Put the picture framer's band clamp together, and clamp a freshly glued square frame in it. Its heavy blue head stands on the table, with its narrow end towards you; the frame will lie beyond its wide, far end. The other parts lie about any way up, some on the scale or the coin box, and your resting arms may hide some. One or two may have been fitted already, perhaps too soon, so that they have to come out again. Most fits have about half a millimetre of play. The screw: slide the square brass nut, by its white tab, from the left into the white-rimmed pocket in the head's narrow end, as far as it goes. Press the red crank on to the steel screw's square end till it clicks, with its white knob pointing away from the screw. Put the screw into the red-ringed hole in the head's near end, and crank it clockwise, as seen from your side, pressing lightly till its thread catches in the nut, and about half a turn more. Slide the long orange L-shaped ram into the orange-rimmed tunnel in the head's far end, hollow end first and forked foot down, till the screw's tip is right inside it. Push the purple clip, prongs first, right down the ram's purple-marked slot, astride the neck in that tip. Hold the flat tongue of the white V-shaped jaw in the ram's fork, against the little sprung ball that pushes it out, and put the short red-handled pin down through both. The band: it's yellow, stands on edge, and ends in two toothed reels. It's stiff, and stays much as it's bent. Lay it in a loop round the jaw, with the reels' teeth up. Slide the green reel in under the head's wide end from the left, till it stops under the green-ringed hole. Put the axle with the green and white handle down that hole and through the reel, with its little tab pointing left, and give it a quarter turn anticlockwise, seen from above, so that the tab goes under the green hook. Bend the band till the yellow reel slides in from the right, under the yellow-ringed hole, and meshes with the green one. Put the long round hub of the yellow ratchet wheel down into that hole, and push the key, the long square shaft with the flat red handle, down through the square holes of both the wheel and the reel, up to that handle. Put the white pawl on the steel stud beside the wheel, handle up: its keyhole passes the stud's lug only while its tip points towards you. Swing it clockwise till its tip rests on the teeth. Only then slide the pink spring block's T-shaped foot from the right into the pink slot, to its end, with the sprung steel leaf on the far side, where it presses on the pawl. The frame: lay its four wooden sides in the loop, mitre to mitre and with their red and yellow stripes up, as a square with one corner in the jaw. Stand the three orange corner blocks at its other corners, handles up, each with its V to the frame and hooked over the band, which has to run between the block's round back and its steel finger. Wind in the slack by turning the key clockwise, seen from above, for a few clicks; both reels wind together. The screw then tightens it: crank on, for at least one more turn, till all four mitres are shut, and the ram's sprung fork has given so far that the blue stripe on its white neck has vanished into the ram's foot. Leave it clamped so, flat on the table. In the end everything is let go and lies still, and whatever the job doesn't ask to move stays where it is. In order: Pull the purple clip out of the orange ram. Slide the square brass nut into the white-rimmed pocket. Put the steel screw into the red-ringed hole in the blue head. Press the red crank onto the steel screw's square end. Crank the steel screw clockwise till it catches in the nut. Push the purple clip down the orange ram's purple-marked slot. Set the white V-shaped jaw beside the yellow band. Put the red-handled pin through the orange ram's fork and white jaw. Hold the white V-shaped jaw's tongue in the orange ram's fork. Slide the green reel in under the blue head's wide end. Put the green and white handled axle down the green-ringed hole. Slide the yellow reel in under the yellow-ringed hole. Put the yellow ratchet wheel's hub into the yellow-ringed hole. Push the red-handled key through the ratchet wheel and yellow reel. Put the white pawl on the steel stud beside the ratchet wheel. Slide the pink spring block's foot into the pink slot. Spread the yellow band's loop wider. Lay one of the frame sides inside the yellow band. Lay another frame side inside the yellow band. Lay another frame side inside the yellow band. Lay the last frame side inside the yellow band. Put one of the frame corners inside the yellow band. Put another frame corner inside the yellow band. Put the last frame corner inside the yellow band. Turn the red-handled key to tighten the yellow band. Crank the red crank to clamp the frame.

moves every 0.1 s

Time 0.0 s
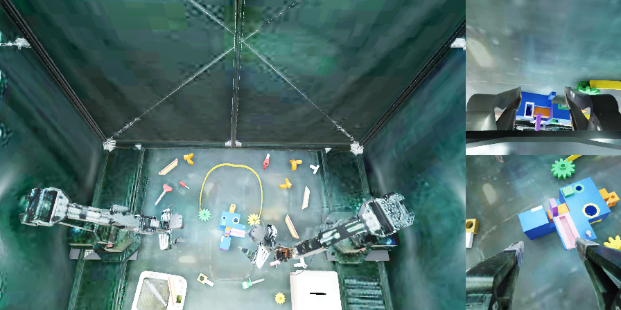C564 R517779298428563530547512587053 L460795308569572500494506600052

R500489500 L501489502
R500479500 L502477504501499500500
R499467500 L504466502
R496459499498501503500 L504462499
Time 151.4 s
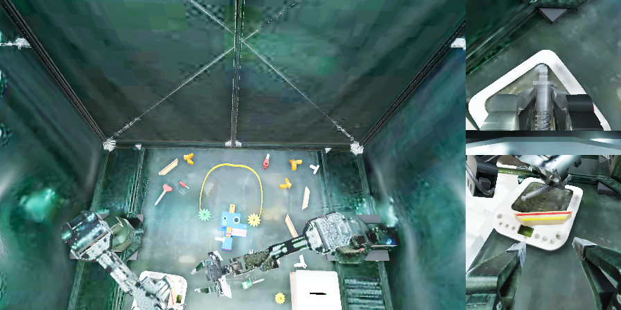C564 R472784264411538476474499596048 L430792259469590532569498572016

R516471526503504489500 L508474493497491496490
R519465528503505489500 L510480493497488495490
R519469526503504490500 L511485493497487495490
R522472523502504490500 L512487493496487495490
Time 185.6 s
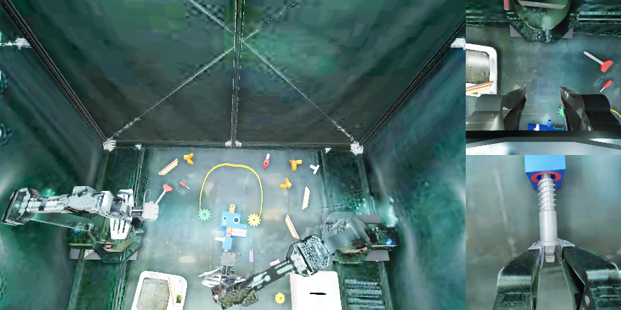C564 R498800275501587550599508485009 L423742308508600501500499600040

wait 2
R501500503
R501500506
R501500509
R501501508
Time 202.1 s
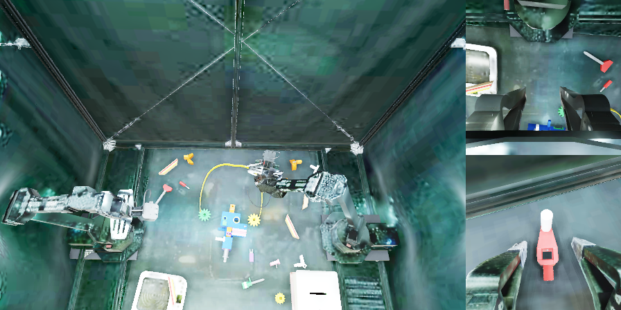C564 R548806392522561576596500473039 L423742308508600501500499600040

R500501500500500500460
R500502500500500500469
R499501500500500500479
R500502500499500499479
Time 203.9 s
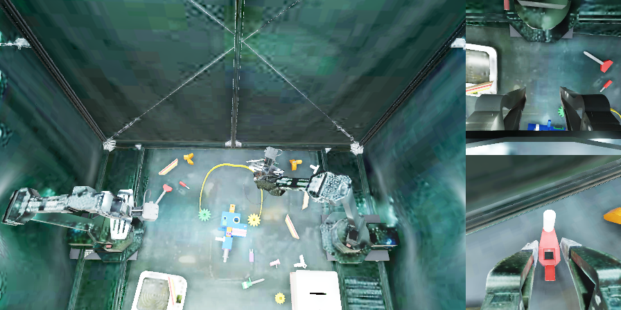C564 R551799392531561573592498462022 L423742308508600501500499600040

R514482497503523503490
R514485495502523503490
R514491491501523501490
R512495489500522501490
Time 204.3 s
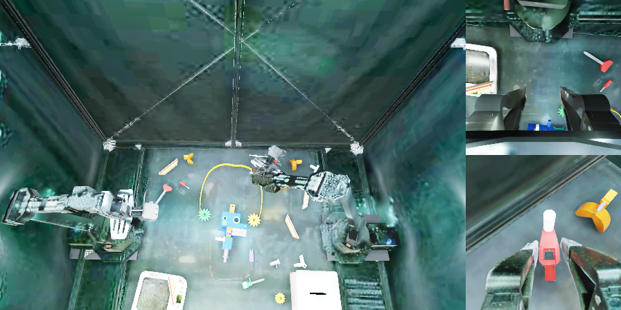C564 R556795389551561561577500436022 L423742308508600501500499600040

R508497492501515501490
R505501496501509501490
R502504499501505501490
R501505499501505501490
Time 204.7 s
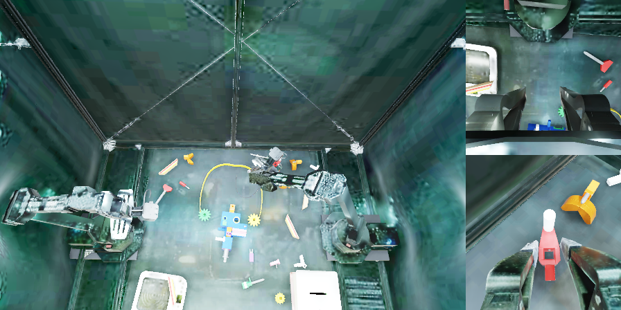C564 R558797387557561555570499428022 L423742308508600501500499600040

R502504500501504500490
R501505499501504500490
R501505500501503501490
R501503500501503501490
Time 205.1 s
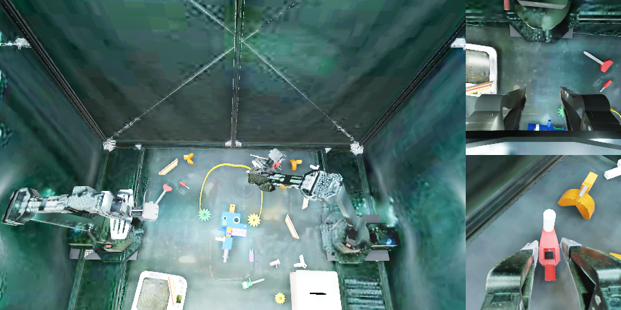C564 R558800386559561552567498426022 L423742308508600501500499600040

hold
R500498501
R500497502
R500497502
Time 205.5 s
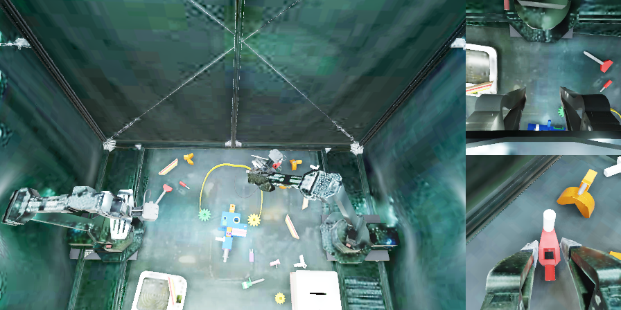C564 R558800386560561552567498425022 L423742308508600501500499600040

R500497501
R500497501
R500497501
R500497501
R500497501
R500497501
R499497501
R499497501
R499498501
R499498501
R499503501
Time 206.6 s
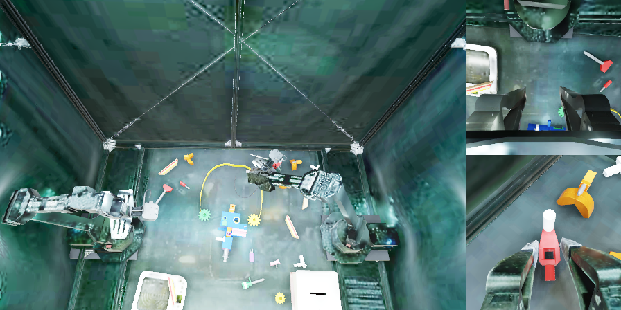C564 R558800386560561552566499425022 L423742308508600501500499600040

R499506501
R500509501
R500506501
R500507500
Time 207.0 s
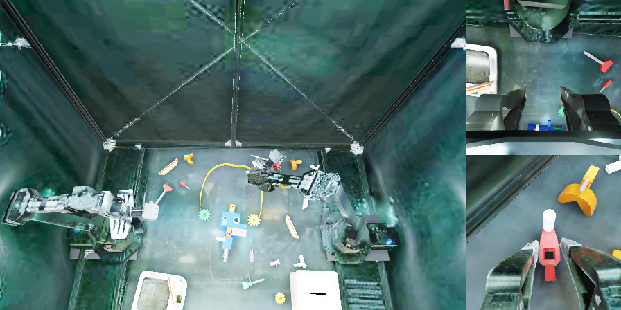C564 R558802386560561552566500425022 L423742308508600501500499600040

R500508500
R500510500
R500508501
R500506500
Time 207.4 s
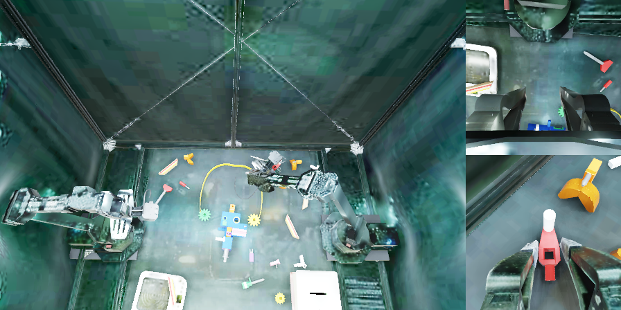C564 R558804386560561552566500425022 L423742308508600501500499600040

R500503500
hold
hold
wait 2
R500501500500500500523
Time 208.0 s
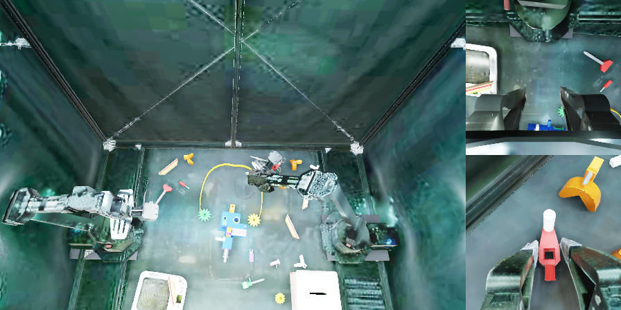C564 R558805386560561552566500425023 L423742308508600501500499600040

R500500500500500500523
R500501500500500500519
hold
hold
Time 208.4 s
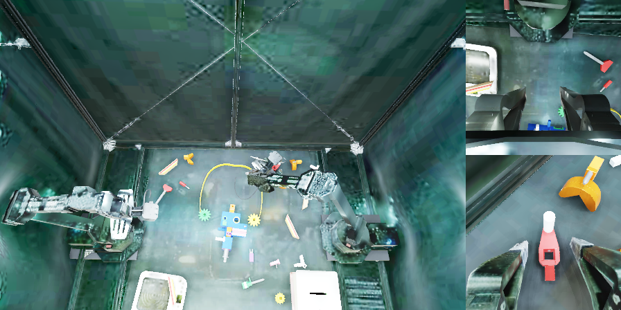C564 R558805386560561552566500425043 L423742308508600501500499600040

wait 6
R497488498
R495477495
R491470494502500498506
R487467492504501496506
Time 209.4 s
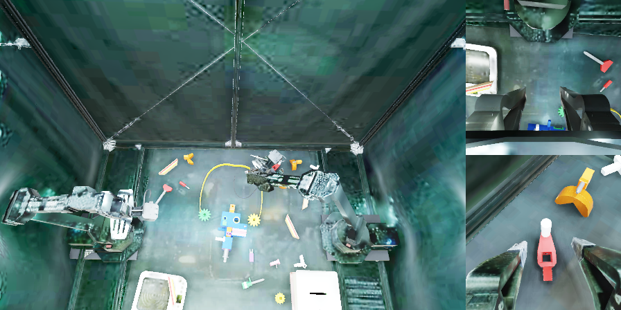C564 R558800385563559551564499423047 L423742308508600501500499600040

R485473490506501494506
R485477490508502492500
R490487493505501494500
R494494496503500497500
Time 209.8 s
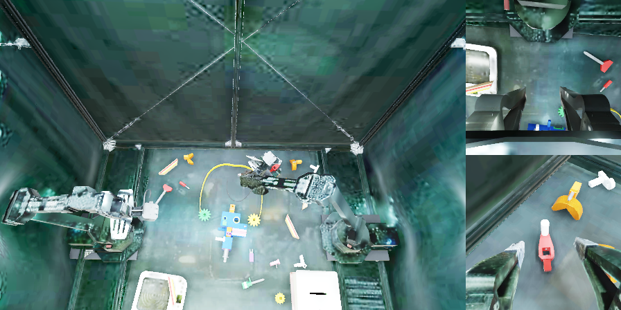C564 R555794383568551553562499422051 L423742308508600501500499600040

R496498498
R497499499
R496498499
R496499498
R497499498
R497499498
R497499498
R497499498
R497499498
R497499498
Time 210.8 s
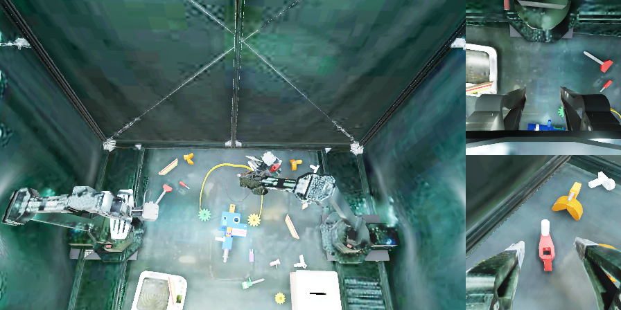C564 R555793383568550554562499422051 L423742308508600501500499600040

R498499499
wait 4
R502506502
R505513504500499500500
R508518506499498500494
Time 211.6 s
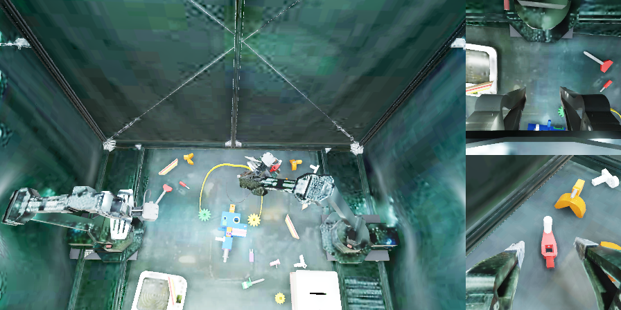C564 R554794383567550555563501422051 L423742308508600501500499600040

R512520507499499499494
R511514505
R513513506
R512514506
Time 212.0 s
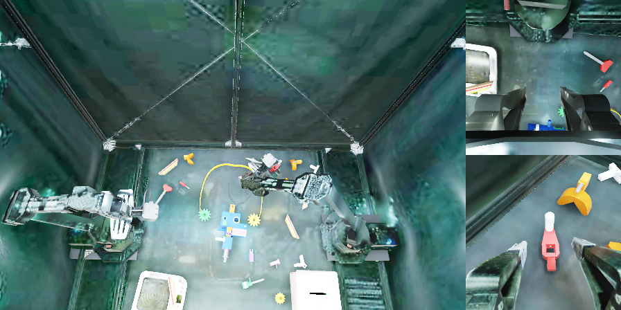C564 R555800385566550556565501424046 L423742308508600501500499600040

R513514506499500499500
R511510504
R509509503
R508510502
